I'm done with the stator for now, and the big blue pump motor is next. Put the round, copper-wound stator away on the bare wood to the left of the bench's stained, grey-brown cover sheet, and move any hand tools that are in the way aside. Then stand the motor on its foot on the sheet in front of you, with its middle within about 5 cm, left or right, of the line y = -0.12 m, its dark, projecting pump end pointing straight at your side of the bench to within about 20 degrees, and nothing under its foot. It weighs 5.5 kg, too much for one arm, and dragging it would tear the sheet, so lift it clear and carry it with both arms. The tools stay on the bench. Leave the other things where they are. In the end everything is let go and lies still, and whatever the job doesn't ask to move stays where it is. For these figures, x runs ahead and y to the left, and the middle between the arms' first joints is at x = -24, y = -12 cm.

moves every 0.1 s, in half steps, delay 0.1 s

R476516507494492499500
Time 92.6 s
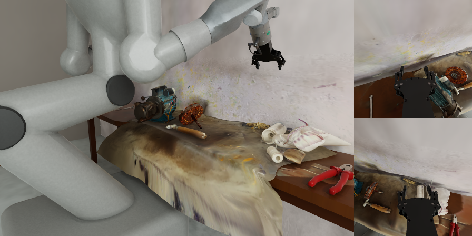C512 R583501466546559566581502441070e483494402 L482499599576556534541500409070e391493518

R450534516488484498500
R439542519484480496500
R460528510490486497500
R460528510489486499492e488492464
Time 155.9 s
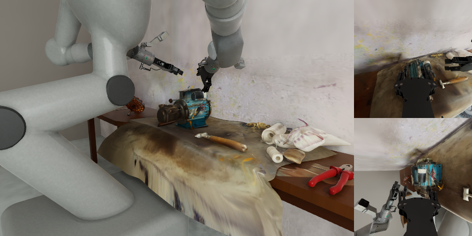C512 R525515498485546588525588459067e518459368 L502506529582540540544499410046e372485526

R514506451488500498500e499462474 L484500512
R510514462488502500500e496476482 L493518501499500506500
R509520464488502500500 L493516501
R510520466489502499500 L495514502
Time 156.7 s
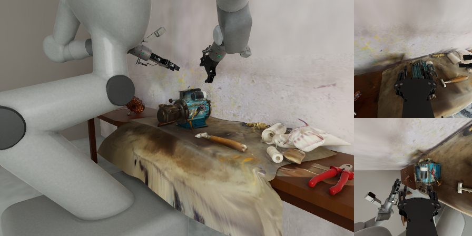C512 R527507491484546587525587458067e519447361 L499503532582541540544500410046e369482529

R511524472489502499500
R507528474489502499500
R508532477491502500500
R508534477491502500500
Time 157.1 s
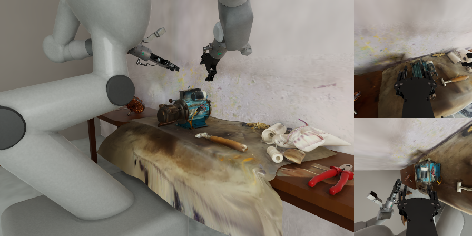C512 R527505490485546587525587458067e520445361 L499503532581542540544500410046e369482529

R508536477489502499500
R508536477489502499500
R508534477488502500500
R507524483493500501500
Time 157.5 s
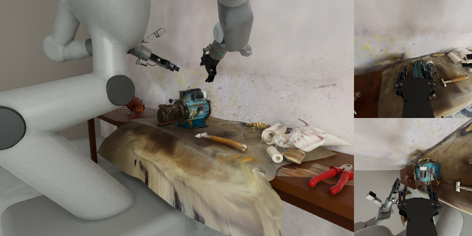C512 R528507489485548586525586456067e520444361 L499504532581542540544500410046e369482529

R503514490
R503508495
R501504498
hold
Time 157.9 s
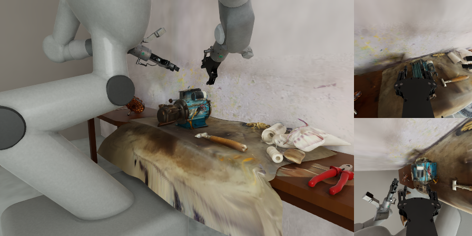C512 R528509488485550585525585455067e520444361 L499504532581542540544500410046e369482529

hold
hold
hold
hold
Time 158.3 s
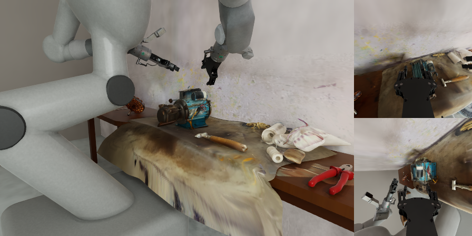C512 R528509487485550585525585454067e520444361 L499504532581542540544500410046e369482529

hold
hold
hold
hold
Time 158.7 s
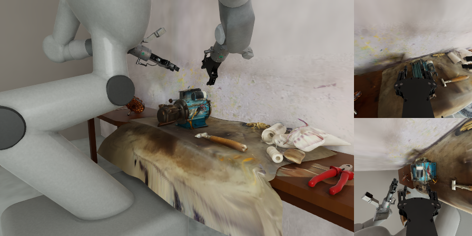C512 R528509487485550585525585454067e520444361 L499504532581542540544500410046e369482529

hold
hold
hold
hold
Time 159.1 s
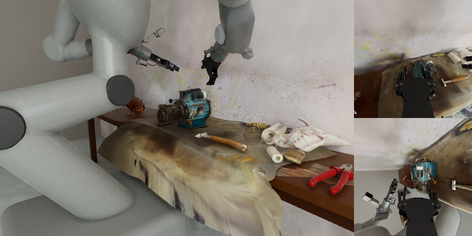C512 R528509488485550585525585454067e520444361 L499504532581542540544500410046e369482529

done
